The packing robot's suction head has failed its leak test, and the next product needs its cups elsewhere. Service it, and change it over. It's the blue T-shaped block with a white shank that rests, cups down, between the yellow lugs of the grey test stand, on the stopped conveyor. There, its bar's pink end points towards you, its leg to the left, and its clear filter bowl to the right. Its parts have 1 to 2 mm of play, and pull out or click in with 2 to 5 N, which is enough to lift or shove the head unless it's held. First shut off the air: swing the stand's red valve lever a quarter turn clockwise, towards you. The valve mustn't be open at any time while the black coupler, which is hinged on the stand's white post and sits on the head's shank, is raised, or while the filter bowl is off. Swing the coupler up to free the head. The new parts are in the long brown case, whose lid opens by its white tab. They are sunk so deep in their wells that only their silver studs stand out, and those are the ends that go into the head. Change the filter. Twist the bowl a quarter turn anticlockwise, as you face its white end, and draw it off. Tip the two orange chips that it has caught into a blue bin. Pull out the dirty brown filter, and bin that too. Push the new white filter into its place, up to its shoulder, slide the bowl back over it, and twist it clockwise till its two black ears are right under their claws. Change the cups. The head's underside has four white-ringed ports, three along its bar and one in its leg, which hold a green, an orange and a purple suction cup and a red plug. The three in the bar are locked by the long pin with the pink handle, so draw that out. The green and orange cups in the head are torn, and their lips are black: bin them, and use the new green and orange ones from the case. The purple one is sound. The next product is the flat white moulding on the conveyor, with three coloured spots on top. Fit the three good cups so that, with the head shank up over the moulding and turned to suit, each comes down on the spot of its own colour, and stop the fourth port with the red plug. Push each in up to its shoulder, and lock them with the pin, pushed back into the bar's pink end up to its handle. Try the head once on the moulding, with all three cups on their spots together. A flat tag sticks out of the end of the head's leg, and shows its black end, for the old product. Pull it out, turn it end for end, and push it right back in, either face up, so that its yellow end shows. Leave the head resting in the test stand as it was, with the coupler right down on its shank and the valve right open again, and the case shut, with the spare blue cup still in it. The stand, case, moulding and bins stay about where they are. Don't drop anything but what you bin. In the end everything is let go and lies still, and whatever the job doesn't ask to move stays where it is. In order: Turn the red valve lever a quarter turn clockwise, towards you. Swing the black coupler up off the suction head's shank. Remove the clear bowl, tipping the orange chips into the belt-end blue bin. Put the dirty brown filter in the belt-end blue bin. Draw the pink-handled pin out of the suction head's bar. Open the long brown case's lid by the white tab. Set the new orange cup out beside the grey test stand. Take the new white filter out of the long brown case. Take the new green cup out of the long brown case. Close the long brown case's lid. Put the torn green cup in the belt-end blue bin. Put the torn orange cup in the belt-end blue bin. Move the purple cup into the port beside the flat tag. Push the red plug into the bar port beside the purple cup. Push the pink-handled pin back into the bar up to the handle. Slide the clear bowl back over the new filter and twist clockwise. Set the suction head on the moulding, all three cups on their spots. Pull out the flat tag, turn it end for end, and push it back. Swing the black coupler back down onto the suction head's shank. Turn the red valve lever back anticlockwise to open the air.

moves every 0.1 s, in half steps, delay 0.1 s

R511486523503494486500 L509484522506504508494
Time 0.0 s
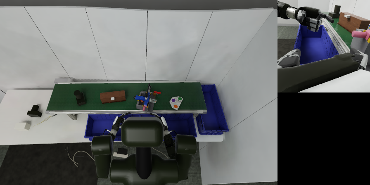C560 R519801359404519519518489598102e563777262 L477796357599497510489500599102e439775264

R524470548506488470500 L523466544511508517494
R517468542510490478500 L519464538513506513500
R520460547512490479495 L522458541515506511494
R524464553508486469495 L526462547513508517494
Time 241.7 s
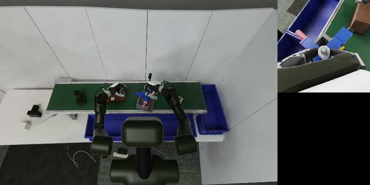C560 R511772407445578468452502588022e576761342 L469769407582554479524501597040e426766326

R499520496
R501518498
R501516498
R501518498
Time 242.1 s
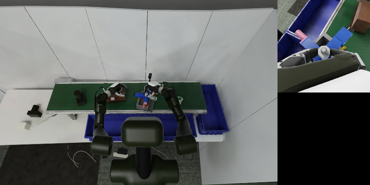C560 R511774406445577467452503588022e574762341 L469769407582554479524501597040e426766326

R499518497
R499518496e487512489
R499520496e485512489
R498518495
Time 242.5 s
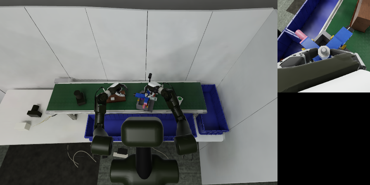C560 R511777406445578468452502588022e574764340 L469769407582554479524501597040e426766326

R499520496
R501520498
R501516498
R499516496
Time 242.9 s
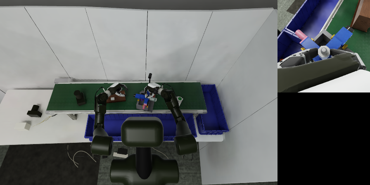C560 R511780406445577468452503588022e572765339 L469769407582554479524501597040e426766326

R499516497
R499516497
R498518495
R498518495
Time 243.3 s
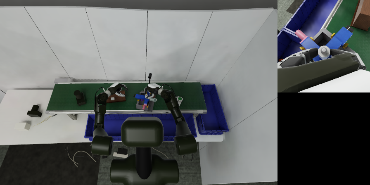C560 R511782406445577468452503588022e572765338 L469769407582554479524501597040e426766326

R498520495
R499522496
R499522496e487510489
R498522495e487510489
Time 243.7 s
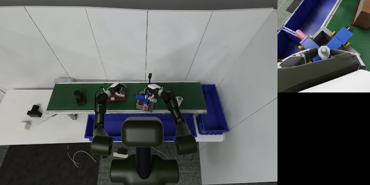C560 R511784406445577468452502588022e572766337 L469769407582554479524501597040e426766326

R498516493
R502510494
R501504496
R501504496
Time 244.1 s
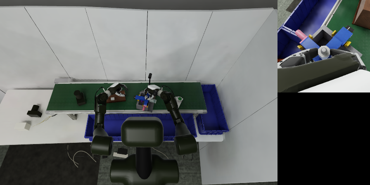C560 R511786406445577468452503588022e570767336 L469769407582554479524501597040e426766326

R501504496
R501504498
R501506498
R501504498
R501504498
R501504498
hold
R501502498498500499526
R501502498498500499526
R500502500500500500514
R501502498500500500505
hold
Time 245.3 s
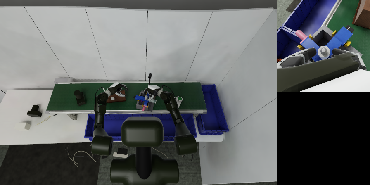C560 R511786406445577468452503588035e570767336 L469769407582554479524501597040e426766326

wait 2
R507476504
R516452510
R518446504500504506500
R522452499501508511500
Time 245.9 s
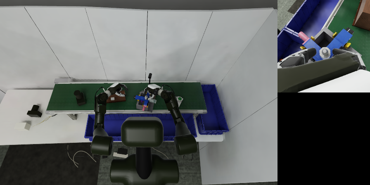C560 R512781406444576467452503588035e571767336 L469769407582554479524501597040e426766326

R520472477499512521500
R522490461497518527500
R523502451494522530500 L528510499
R520504448493522532500 L558518498
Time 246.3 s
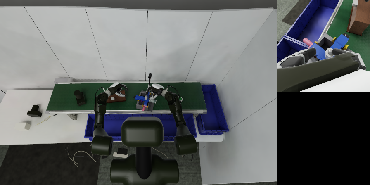C560 R516775402432568473461497592035e573770330 L469769407582554479524501597040e427766326

R516504446495520534500 L578522495
R518504447495520534500 L583520492
R520506448495522532500e454538404 L580520495
R519506450495522532500e442532402 L580520495
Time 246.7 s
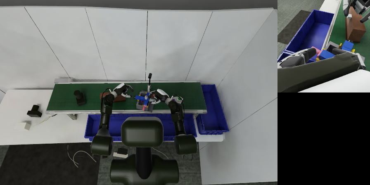C560 R520775393415550482475492596035e570777313 L482773406581555479524501597040e435769326

R516504448495522534500 L580522495e580516495
R518504447495522534500 L580522494e585514493
R520504448495522532500 L585518493498504493500
R520504448493522532500 L580520494
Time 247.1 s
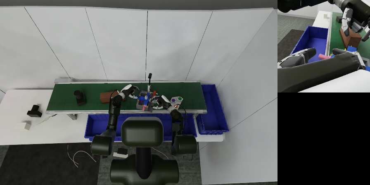C560 R523774384404528493490490599035e560782296 L496777406581555479524501597040e447771325

R517504449493522532500e442498417 L575522496
R515504455495520528500e445494426 L572518495e564500492
R511504468495516520500 L554514495e555500493
R513504468495514520500 L531502496
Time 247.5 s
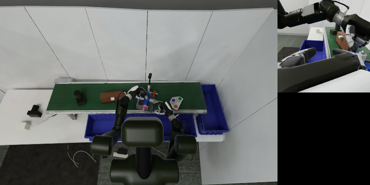C560 R526774375401509505505493600035e551782282 L510782405581554478525501597040e457772324

R513500467499514523500 L511500499
R513504468498514518500
R508506482496510511500e502492463
R505504485497508509500e512494466
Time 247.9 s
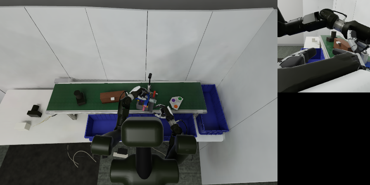C560 R528774370401496514514495599035e546780274 L512782405582553478526501597040e460772323

R502504482497504509500
R503504480497506509500
R506502483499508510500
R506500483499506510500e508492471
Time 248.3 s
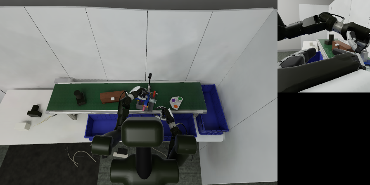C560 R529774367402490518518498598035e547779269 L512782405582553478525501597040e461772323

R505500485499506510500e515492469
R503504486498504506500 Le511500498
R499504491 Le511500498
hold
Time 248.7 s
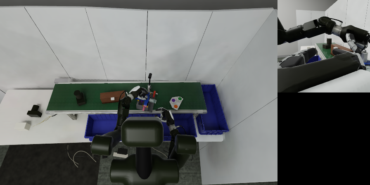C560 R530774365404485522523499597035e547778264 L511782406582554479525500597040e461772323

hold
hold
hold
hold
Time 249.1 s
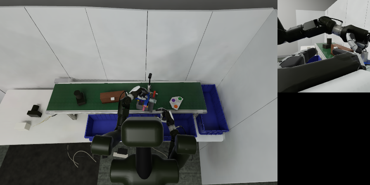C560 R530774364404485522523499597035e547777264 L512782405582553478525501597040e462772323

hold
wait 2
L498508499
L497514497
L497516497499498502500
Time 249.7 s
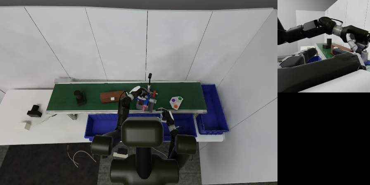C560 R530774364404484522523499597035e547777264 L512782405582553478526501597041e462772323

L496514499
L498514499
L500514500
L500514500
